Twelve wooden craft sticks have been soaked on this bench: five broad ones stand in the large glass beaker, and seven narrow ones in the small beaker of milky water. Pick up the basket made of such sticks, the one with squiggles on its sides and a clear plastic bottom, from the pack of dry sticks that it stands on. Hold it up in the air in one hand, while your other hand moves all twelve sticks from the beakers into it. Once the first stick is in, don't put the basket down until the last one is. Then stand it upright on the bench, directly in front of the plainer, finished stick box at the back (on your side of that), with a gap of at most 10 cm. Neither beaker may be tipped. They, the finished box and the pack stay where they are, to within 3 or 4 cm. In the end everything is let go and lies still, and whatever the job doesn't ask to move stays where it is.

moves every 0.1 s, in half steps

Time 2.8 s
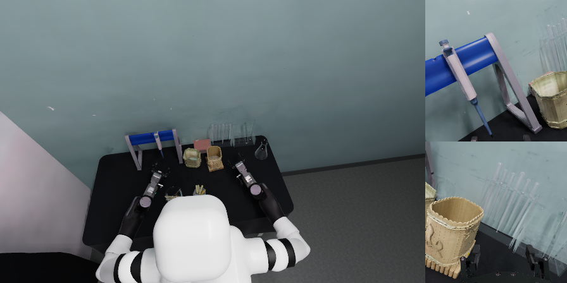C552 R531771431458507590584466542070e589748300 L421774417519511598591535478069e395745278

R498496502496502502500 L500494496498502502500
R494492502492504501500 L500488494494504503500
R486478505486510505500 L501470484487510507500
R479470506479516506500 L504454478481514508500
R469460508475518508500 L504440472479518512500
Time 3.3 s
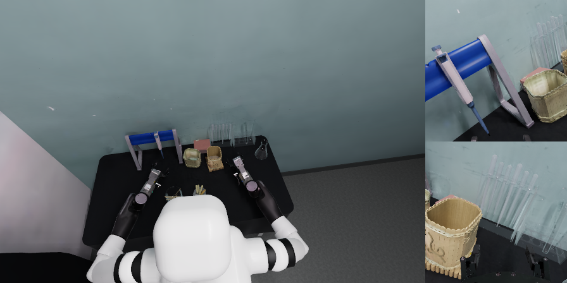C552 R529769432467520592589474538070e587749301 L422769414526524594587536467069e389739276

R465458509473518510500 L507436468477520514500
R461460511473520510467 L505436466477522516500
R461462511473520510467 L505440466477522516500
R455466510473518510477 L505450464475520516460
R457470513473520510493 L507454462477520514460
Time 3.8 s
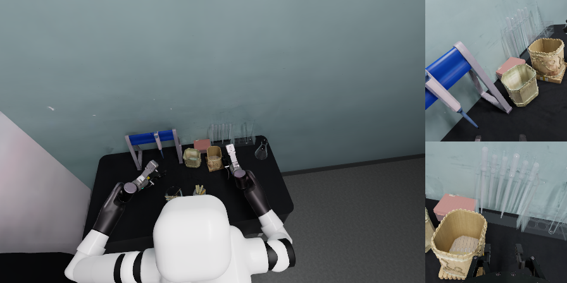C552 R521763434482543588596489525038e572752309 L424757404538550578574535442048e376725277

R453478512473520512500 L509460461477520514463
R453484512471520512500 L509470459475520516482
R457492511475518510500 L512474457475520514492
R459492511479514508500 L512478457477520514500
R475498506488508505500e474484528 L512484455477520516500
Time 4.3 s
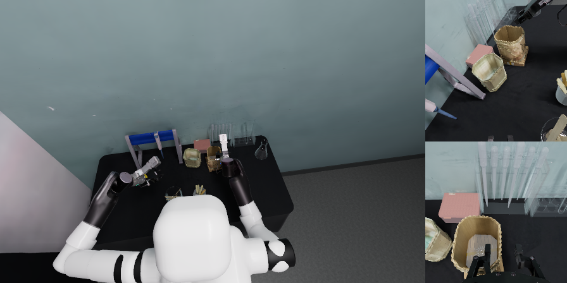C552 R513762436492561579599498511037e549752318 L427752392543569558559527424021e371715281

R490494505e514488519 L514488453477520516500
R506500502 L514490451475520514500
R502500502 L514492453477520512500
L506492474487512509500
Re527492510 L504496480489508507500
